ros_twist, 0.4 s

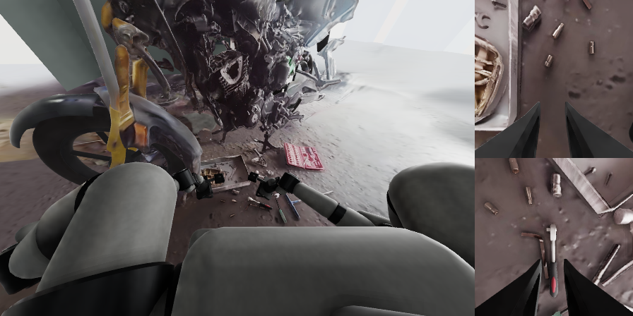R 428 -56 116, 19 38 -90, 90 -43 1, 25. L 408 194 139, 10 -28 -96, -95 -32 -1, 28. Base. Camera 67 59 750, 70 0 -71, 0 -100 0

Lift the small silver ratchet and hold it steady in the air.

right_twist: {linear: {x: -0.002, y: 0.000, z: -0.083}, angular: {x: 0.00, y: 0.02, z: 0.02}}
right_gripper: {position: 0.017}
left_twist: {linear: {x: 0.000, y: 0.000, z: 0.000}, angular: {x: 0.00, y: 0.00, z: 0.00}}
left_gripper: {position: 0.028}
cmd_vel: {linear: {x: 0.000, y: 0.000}, angular: {z: 0.000}}
